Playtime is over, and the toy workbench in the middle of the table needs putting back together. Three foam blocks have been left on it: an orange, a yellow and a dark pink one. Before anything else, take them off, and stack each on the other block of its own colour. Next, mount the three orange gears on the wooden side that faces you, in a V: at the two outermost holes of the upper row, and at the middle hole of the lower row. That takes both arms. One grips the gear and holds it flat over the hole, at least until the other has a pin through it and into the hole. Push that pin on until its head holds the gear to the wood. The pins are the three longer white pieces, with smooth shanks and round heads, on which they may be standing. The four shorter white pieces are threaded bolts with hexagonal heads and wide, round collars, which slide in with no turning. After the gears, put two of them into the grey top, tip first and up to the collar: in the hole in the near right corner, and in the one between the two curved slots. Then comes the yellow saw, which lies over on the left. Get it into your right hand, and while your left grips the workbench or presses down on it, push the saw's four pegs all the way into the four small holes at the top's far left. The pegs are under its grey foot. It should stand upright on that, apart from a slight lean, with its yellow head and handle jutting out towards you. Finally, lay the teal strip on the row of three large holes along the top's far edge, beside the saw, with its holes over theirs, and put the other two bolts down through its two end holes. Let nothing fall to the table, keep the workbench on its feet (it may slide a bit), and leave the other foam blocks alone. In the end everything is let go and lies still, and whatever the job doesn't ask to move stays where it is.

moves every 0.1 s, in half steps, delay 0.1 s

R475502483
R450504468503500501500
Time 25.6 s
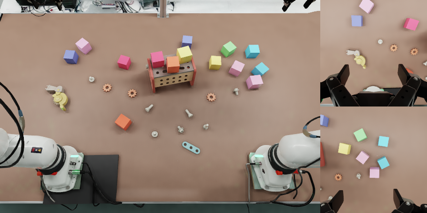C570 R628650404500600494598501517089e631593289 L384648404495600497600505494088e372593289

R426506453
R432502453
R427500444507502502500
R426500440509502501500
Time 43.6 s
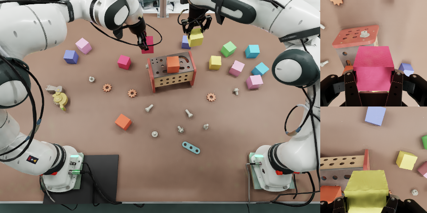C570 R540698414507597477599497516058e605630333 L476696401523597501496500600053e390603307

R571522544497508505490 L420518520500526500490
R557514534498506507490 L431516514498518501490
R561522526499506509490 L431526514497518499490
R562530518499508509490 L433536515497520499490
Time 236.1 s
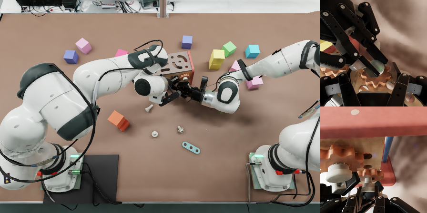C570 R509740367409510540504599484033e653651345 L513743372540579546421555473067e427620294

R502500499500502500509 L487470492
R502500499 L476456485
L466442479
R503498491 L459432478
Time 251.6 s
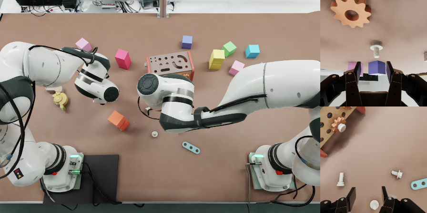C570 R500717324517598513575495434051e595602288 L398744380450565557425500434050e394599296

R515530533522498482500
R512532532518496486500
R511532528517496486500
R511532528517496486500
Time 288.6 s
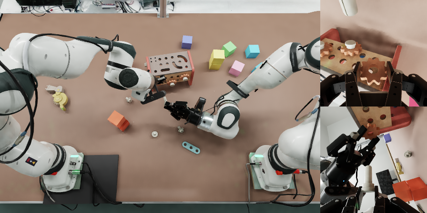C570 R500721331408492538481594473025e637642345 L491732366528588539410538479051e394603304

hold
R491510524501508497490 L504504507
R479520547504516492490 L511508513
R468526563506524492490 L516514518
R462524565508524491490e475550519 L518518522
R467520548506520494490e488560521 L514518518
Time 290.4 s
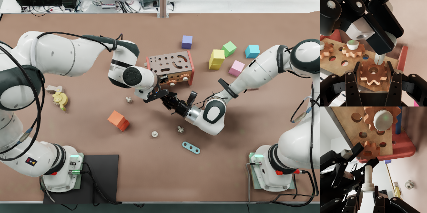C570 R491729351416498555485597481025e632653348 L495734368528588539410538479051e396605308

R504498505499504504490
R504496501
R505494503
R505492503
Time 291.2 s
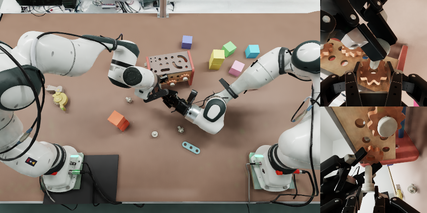C570 R492728353417496556483597483025e636659349 L494734369528588539410538479051e396605308

R497506490
R496502495
hold
R499496503
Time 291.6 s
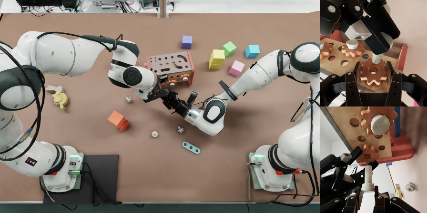C570 R492730352418497557483597481025e638663350 L494734369528588539410538479051e396605308

hold
hold
hold
hold
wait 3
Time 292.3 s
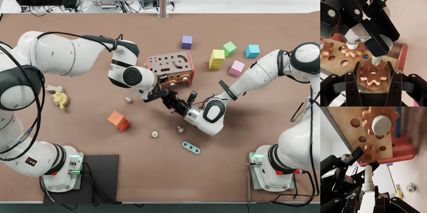C570 R491729352418496557483597481025e637662350 L494734369528588539410538479051e396605308

R499500496
R498500494
R501502496
R501504497
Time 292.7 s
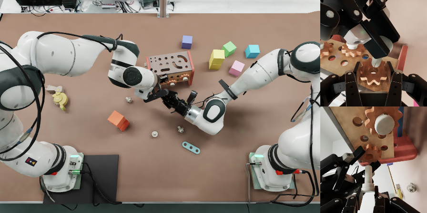C570 R491729352417496556483597482025e637661350 L494734369528588539410538479051e396605308

R504504499
R504506501
R504504501
R505504509 L498500501499500503490
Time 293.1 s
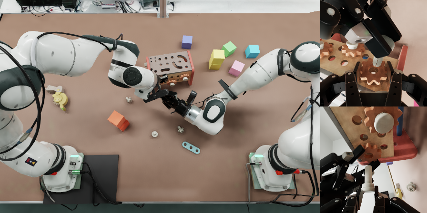C570 R491729352417496556483597482025e637661350 L494734369528588539410538479051e396605308

R503504516 L499500503
R502502520
R502502525e520520502
R501502523e521526501 L501500504
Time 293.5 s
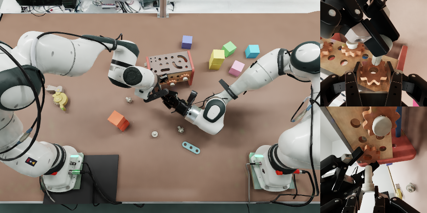C570 R491729353417496556483597481025e637660350 L494734369528588539410538478051e396605308

R501502523 L502500506
R500498521 L502500506
R500496519 L502500508
R500496519e530544503 L502502508
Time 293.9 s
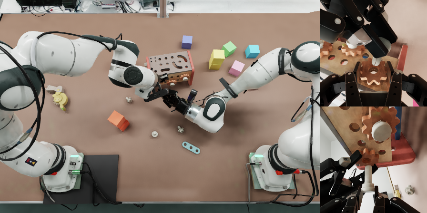C570 R492730354417497556485597481025e637660350 L494734369527588539410538478051e396605308

R500496519e532548502 L502502508
R499494517 L502504506
R499494515499504504490 L502504506
R497492511497504505490 L501504504
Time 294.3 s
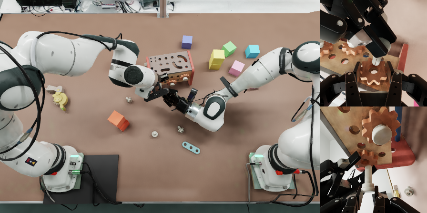C570 R492731355417498555485597482025e638660350 L495734370527588539410537478051e396605308

R495492510497504505490 L501504504
R495494510497504505490 L501506504
R496498508499504504490 L501506502
R499504503 L503506501
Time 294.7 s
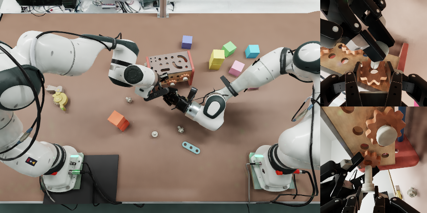C570 R492729357417496555484597482025e639661350 L494734370527588539410537479051e396605308

R498510494 L504506501
R496512489 L504506499
R494508487 L504504499
R495504491
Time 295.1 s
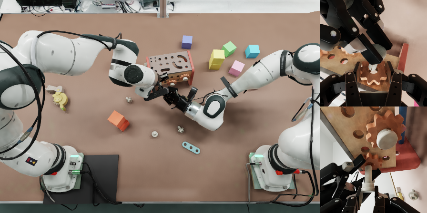C570 R492730357418496557483597482025e642666350 L494734370527588539410537479051e396606308

hold
hold
R501496502
hold
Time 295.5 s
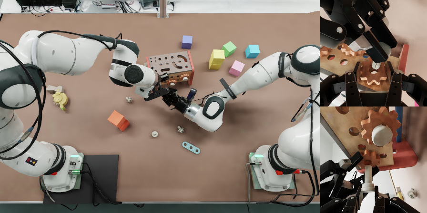C570 R491730357418496557482597481025e642668350 L495735370527588538410537479051e397606309

hold
hold
hold
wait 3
R501500496
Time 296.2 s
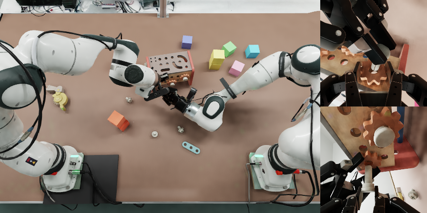C570 R491730358418496557483597482025e642668350 L495735370527588538410537479051e397606309

R500502494
R500502494
R500504494
R501504496
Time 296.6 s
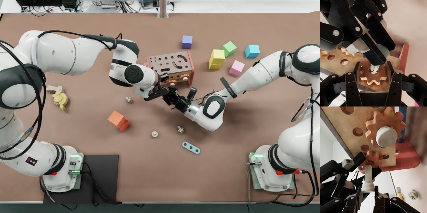C570 R492729357418496557483597483025e642667350 L495735370527588538410537479051e397606309

R500504500
R501504502
R501504504
hold
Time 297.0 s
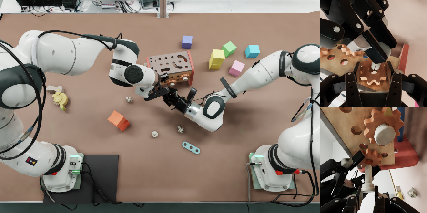C570 R492730356417496556483597482025e641666350 L495735370527588538410537479051e397606309

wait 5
R501500504
R502502506
R502502508
R503502510
R503502510e513512500
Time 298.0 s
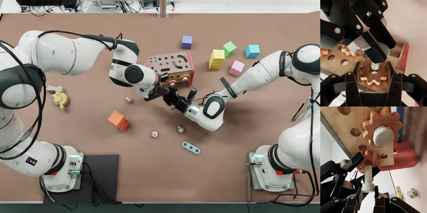C570 R492730357417496556483597482025e641666350 L495735370527588538410537479051e397606309

R505502509e515512499
R505504509
R505504509
R503504510
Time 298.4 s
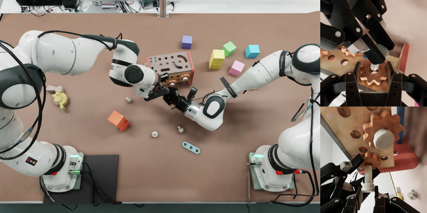C570 R492730358418496557483597482025e641666350 L495734370527588539410537479051e397606309

R501502510
R501502510
R500502506
R499502504
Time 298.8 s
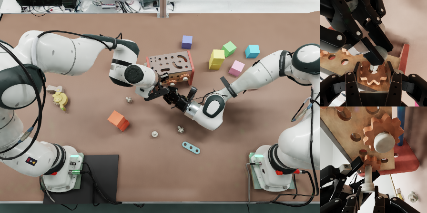C570 R492730359418496557483597482025e641666350 L495734370527588539410537479051e397606309

R499502503
R497502503
R496502501
R496500501
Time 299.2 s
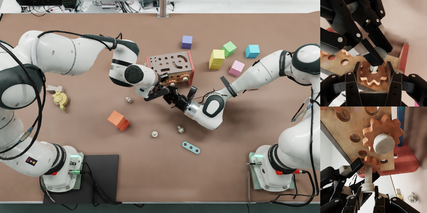C570 R492731360418496557483597482025e641666350 L495734370527588539410537479051e396606309

R497498503 L498500501
R497498503 L496500501497498497490
R497500505
R497500505
R497498505
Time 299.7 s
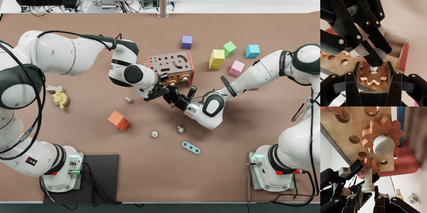C570 R492731360418496557483597482025e641666350 L495734370528588538410538479051e396606309

R497498505
R497498505
R499498504
hold
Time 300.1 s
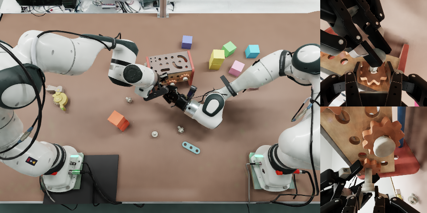C570 R492731361418496557483597482025e641666350 L494734370528588538410538479051e396606309

hold
hold
hold
hold
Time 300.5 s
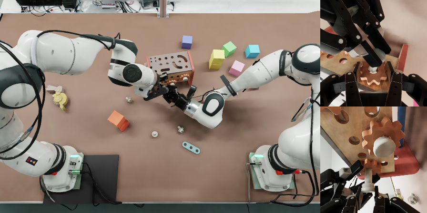C570 R492731361417496556483597482025e641666350 L494735370528588538410538477051e396606309

hold
hold
hold
hold
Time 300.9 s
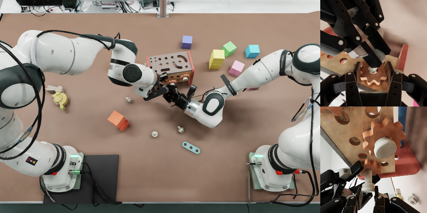C570 R492731361417496556483597482025e642666350 L494734370528588538410538477051e396606309

hold
R499502496
R499502496
hold
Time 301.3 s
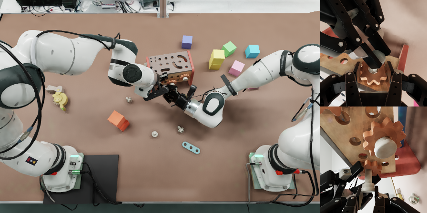C570 R492731361417496556483597481025e642667350 L494734370528588537410538477051e396606309

hold
hold
hold
hold
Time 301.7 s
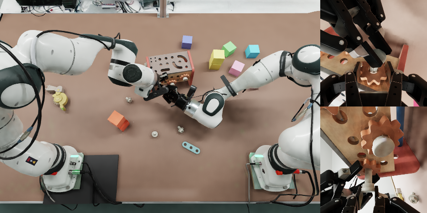C570 R492731361417496556482596480025e643668350 L494734370528588537410538477051e396606309

R501500502
R499500504
R499498504
R498498507499500498490
R498498507
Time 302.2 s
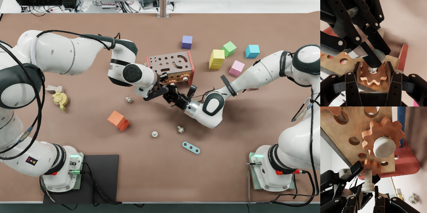C570 R492731361418496556483597481025e643668350 L494734370528588538410538478051e396606309

R498500507
R498502507
R497504505
R497504505
R497504505
R497502505 L501500502
R497502505 L498500501
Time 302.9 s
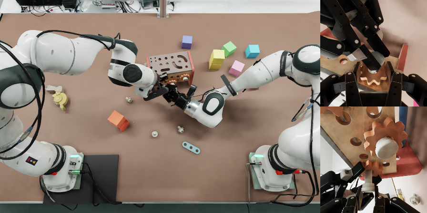C570 R491730362418496556482597481025e643668350 L494734370528588538410538478051e396606309

R497502503
R497502503
R497502503 L498498501
R495502504 L497498499
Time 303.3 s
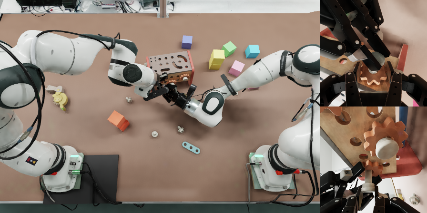C570 R491730362417496556483597481025e643668350 L494734370528588538410538477051e396606309

R495502504
R495502504 L497498499
R495502504e496506501
R495502504e494506502
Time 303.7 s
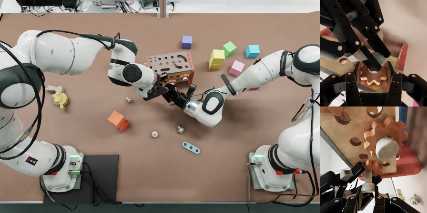C570 R491730362417497556483597481025e643668350 L494734370528588538410538478051e396606309

R492502502
R494502502
R494502500
R494502500
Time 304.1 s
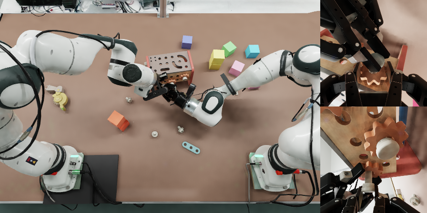C570 R491730363417497556483597481025e643668350 L494734370528588538410538478051e396606309

R494502500
R494502502
R494502502
R496502501
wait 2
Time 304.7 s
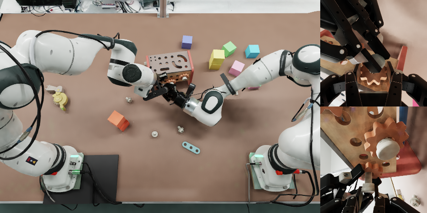C570 R490730363417497556483597481025e642668350 L494734370528588538410538478051e396606308

hold
hold
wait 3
R499502496
R501500496
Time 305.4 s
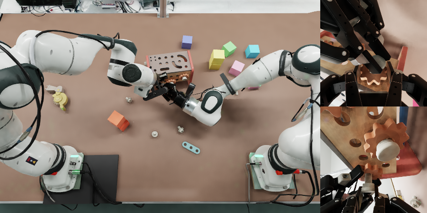C570 R490730364418497557483597481025e642668350 L494734370528588538410538478051e396606308

R501500496
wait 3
R501500497
R500500500500502500490
hold
R501500502500504500490
hold
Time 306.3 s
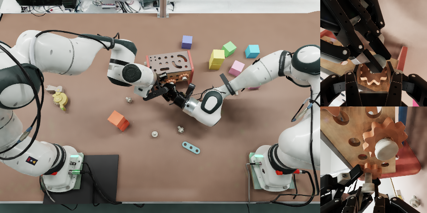C570 R490731363418497557484597481025e642669350 L493734370528588538410538478051e396606308

R501502504
hold
R501502504
R499500504
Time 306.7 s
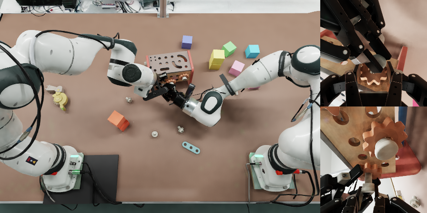C570 R490731363418497557483597481025e642669350 L493734370528588538410538478051e396606308

R499500504
R499500504
R499500504
R499500504
R499500504
